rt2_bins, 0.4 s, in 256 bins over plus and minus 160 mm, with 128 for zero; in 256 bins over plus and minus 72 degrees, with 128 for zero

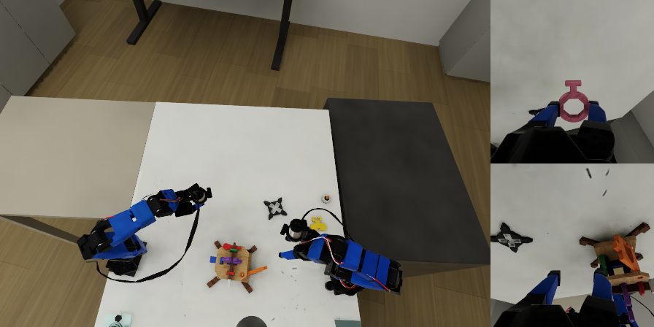R 52 -137 119, 19 56 -81, -93 36 3, 40. L 165 120 119, 42 -49 -76, 90 29 32, 34. Camera -90 -19 824, 47 2 -88, 8 -100 2

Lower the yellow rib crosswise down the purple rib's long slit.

0 188 84 94 94 142 66 164 61 98 156 85 126 108 255
